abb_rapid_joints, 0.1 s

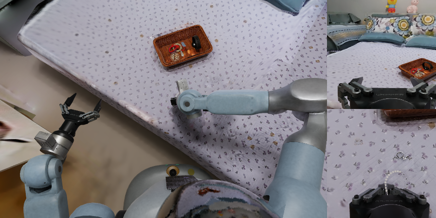R joints 24 59 -81 105 132 -12 60, 488 -39 16, 40 9 -91, 23 -97 0, 6. L joints 94 -61 -71 -135 -42 34 23, 419 318 264, 92 -29 -26, -29 -96 3, 104. Camera 123 46 926, 33 -2 -94, -5 -100 0
T_ROB_R: MoveAbsJ [23.8,59.0,-80.7,104.6,132.0,-12.1,59.5], vmax, fine, tool0;
T_ROB_R: g_MoveTo 6.1;
T_ROB_L: MoveAbsJ [94.5,-61.3,-70.7,-134.5,-42.3,33.9,23.1], vmax, fine, tool0;
T_ROB_L: g_MoveTo 103.6;

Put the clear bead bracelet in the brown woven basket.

T_ROB_R: MoveAbsJ [24.4,58.8,-80.3,105.0,133.2,-12.8,59.8], vmax, fine, tool0;
T_ROB_R: g_MoveTo 0.0;
